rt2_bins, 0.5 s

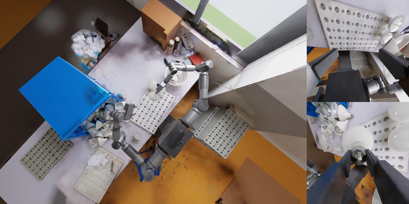R 414 -244 326, 6 60 -80, 0 -80 -60, 22. L 455 56 369, -26 -36 -90, 35 -90 26, 70. Camera 288 -30 1511, 7 -8 -99, -76 -65 0

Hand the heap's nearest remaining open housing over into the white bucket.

0 116 27 126 91 135 130 255 123 136 125 125 81 34 34
